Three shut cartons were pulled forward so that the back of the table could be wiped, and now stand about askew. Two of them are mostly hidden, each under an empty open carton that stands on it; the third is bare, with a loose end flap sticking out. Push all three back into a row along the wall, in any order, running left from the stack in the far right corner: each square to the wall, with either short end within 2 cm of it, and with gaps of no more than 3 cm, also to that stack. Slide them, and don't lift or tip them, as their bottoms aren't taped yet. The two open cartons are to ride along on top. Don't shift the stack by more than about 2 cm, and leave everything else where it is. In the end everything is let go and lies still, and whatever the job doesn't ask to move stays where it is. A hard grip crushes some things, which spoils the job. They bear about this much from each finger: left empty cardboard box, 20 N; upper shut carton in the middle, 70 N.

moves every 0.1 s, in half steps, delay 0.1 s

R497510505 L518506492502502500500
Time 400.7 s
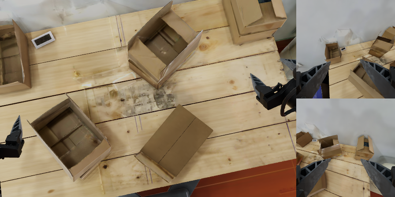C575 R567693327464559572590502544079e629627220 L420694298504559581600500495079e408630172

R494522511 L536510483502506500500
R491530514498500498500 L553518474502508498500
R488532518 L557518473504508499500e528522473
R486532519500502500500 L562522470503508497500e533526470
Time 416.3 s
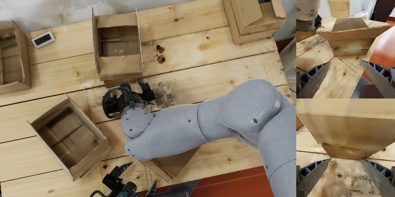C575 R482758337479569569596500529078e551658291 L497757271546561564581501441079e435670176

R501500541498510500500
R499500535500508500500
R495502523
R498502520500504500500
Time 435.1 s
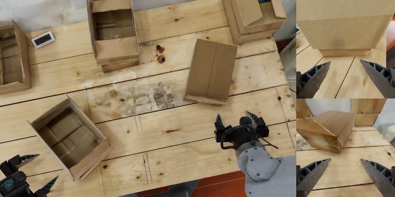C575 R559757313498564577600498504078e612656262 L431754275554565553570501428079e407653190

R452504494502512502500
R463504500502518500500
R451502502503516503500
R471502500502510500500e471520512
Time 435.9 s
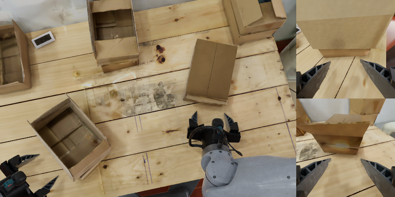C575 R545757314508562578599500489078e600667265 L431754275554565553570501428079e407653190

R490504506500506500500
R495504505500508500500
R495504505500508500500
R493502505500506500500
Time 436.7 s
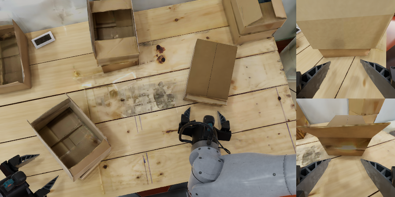C575 R541757316512561578599501484078e595670266 L431754275554565553570501428079e407653190

R508504500
R506502499
R504502501
hold
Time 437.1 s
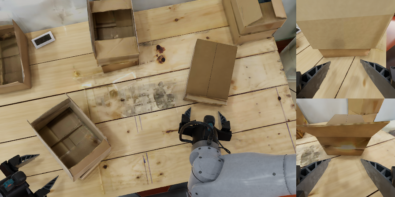C575 R542758316513562578599500483078e595670266 L431754275554565553570501428079e407653190

hold
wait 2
R502500517
R505500536
R509496545
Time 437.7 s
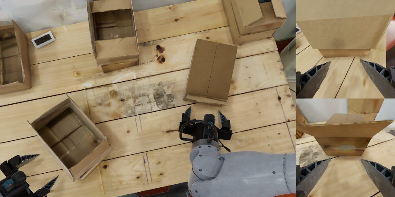C575 R542758320513562577599500484078e596669267 L431754275554565553570501428079e407653190

R511496543
R514498548502494498500
R520498560502488498500
R528498568502482498500
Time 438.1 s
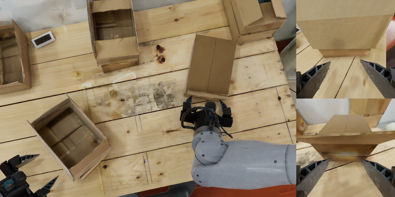C575 R543758328509562578599500489078e597667269 L431754275554565553570501428079e407653190

R530494572502478498500
R529494574502484498500
R522494576502488498500
R514494577502488498500
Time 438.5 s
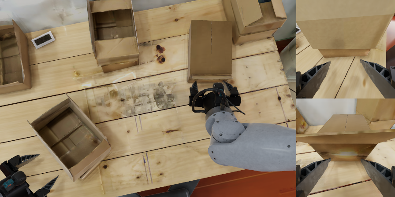C575 R547759343497562578600500504078e600662272 L431754275554565553570501428079e407653190

R513494574502488498500
R510494547502494498500
R510494541502492500500
R502500539500484502500
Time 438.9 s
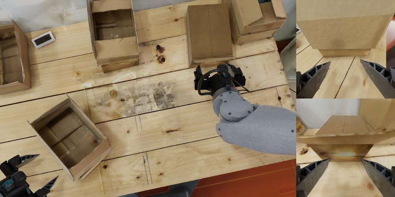C575 R548758353490562578599501513078e599660274 L431754275554565553570501428079e407653190

R509496545502486498500
R510496531502492498500
R505496524502492498500
R501498523500490500500
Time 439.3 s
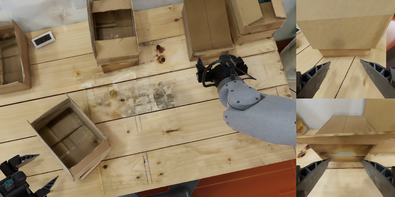C575 R550758359484562577598500520078e599659276 L431754275554565553570501428079e407653190

R503498523502490500500
R502498519502492498500
R499498514500494498500
R497496514502494500500
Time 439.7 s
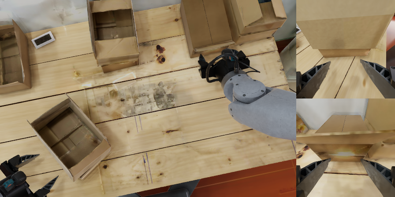C575 R550758362481562576597500524078e599659277 L431754275554565553570501428079e407653190

R497498514502492500500
R497498514502492498500
R497498512
R497498505
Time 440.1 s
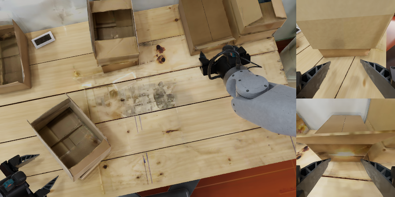C575 R551758364479562576596500527078e598659277 L431754275554565553570501428079e407653190

R496498501
R496498499
R496498499
R496498501
hold
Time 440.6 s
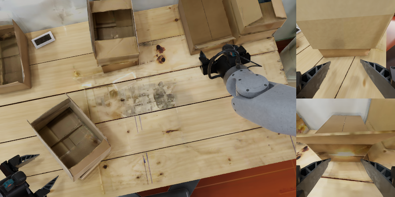C575 R551758364478562576596500527078e598659277 L431754275554565553570501428079e407653190

hold
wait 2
R497500493 L512498513
R496500489 L523498527
R496500481 L531494537
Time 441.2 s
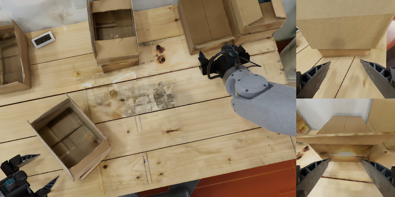C575 R549757364478561576596500528078e598659277 L433754276554566552570500428079e408654191

R502504472 L531494535
R500506461496500499500 L528496533500502498500
R499506457 L526496530500504498500
R498504453 L529496537502508500500
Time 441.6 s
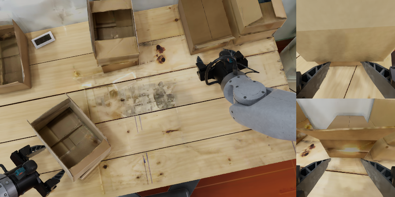C575 R548757358478562576596500528078e600658276 L438754282555566551569500427079e409657194

R497506446 L536498541502510500500
R496506442 L547496549502512498500
R497506440 L550496552502512498500
R497506438496500499500 L552494554502512498500
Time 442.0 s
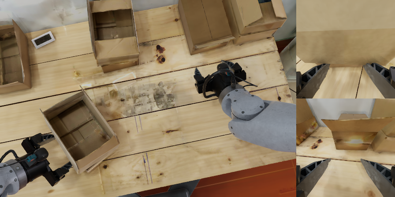C575 R546757348478561576596500528078e603657273 L446754290558566547562500422079e411662199

R495506438 L552494552502512498500
R495504438 L555494551502512498500
R494506435 L555496549500512498500
R494508433496498499500 L557496547500512498500
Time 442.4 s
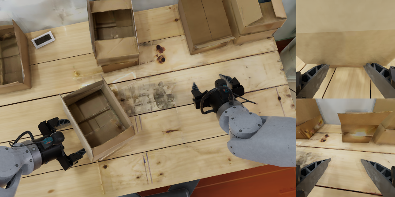C575 R543757335478562575596500529078e606657270 L458754300563566540554500416079e415669209

R494506433 L557496547502512498500
R495504436 L560496546502512498500
R494506433 L560496544502512498500
R492506435 L561494542502512498500
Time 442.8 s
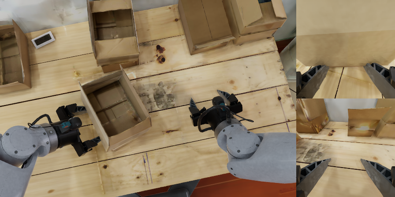C575 R541757324477563575596500529078e607658268 L468754307566566536547500412079e420673217

R492506435496500499500 L561494540500512498500
R489506436 L563494538500512498500
R487506438 L564496536502512498500
R484506441496500501500 L564496534502510498500
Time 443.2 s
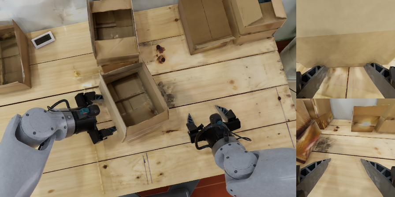C575 R539757313478563574596499529078e607659266 L479754314569566530540500408079e425675226

R481504445 L565496532500510500500
R479504455 L567496531500512500500
R476504460496500499500e485512503 L569494531500512498500
R485504474e489506506 L542494521500506498500
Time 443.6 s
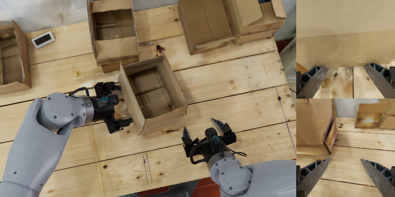C575 R536758304478565573596499529078e606662265 L492754319571566524533500405079e431677235

R483500486 L537494518502506498500
R483500492 L537500516502506500500
R480502490498502500500 L544496516500506498500
R488502491 L528496510
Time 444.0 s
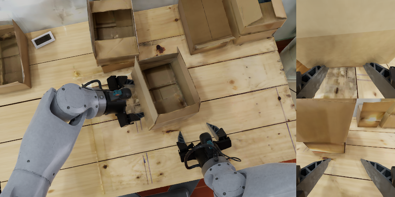C575 R532757302479565573596500529078e604663266 L499754323572566522529500404079e436677240

R489502494 L521498509500504500500
R491504496 L523498509
R491504496 L527496508502504498500
R495504497 L521498507
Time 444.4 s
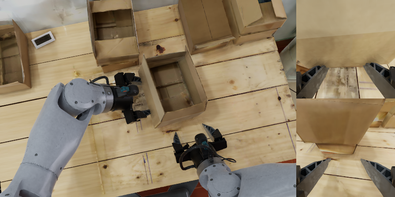C575 R529757302478565573596500529078e602664266 L503754324572566520527500404079e439677243

R497504497 L515498505500502500500
R497504497 L515498505
R497504497 L515498505500504500500
R497504497 L515498505
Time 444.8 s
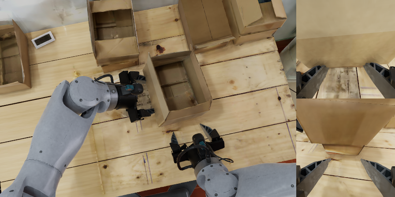C575 R528757302478565573596500529078e601665266 L505754325573566519526500403079e440677244

R498504498498502500500 L515496505
R500504498 L511498504
R503506497 L505498503
R505506497 L503498503
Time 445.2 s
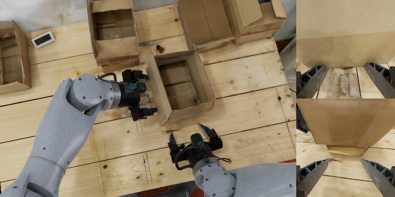C575 R527757302478565573596500529078e601665266 L506754325573566519525500403079e441677246

R505506497
R505504497
R503502497
hold
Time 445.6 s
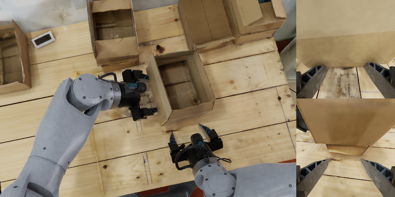C575 R528758302479565573596500528078e601665266 L507754325573566519525500403079e441677245

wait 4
R497502514 L492498498
R494502527 L487496495500498498500
R490498539502502500500 L473494490500494498500
R487496540 L460494485500490500500
R482498545502504500500 L450492483500488502500
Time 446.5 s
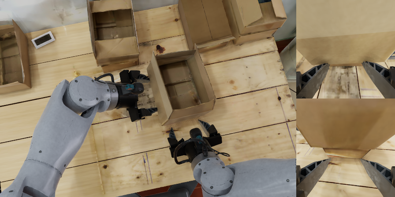C575 R527758307480566572596500527078e599666268 L503752324573565522528500404079e438677242

R480498553502508500500 L447490480500486500500
R474494564502508502500 L443488478498486500500
R472492574502508502500 L442488475498486502500
R475490578504506501500 L446486476500484502500
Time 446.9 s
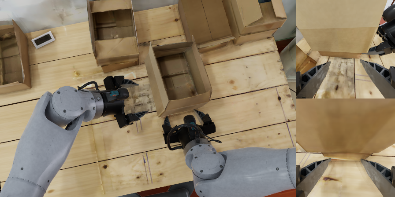C575 R523759317484567573598500521078e595667271 L493749321571565529537500407079e431677232

R477490579504504501500 L449486473500484500500
R479492577 L451486471500484500500
R481492580 L453484473498484500500
R485492581 L459484471498484500500
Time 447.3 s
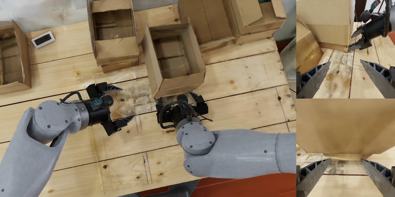C575 R519759333485567573598500520078e590667275 L483744316567564538549500413079e424675221

R485492581504498501500 L459484473500482502500
R491490551 L476492480500490502500
R492490545504498501500 L478492481500492500500
R490496547502496500500 L475488482500490500500
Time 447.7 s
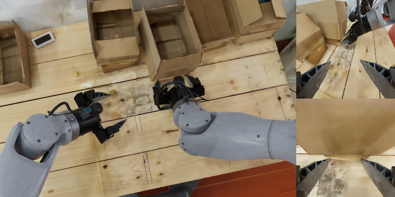C575 R518759343484566573598500522078e586666278 L478742312563564544557501418079e421674213

R491492553 L472492480498490502500
R492490535 L484496488
R492492527 L486496491500496500500
R492496527500498500500 L486494491500494500500
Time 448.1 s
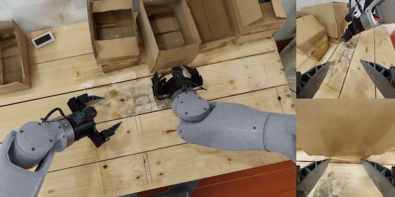C575 R517759348483566573597500522078e584666279 L475740311562564546560500420079e419672210

R494494529 L484496488
R494492527 L488498489498496502500
R493492521 L487498493
R494492519 L491498494500496500500
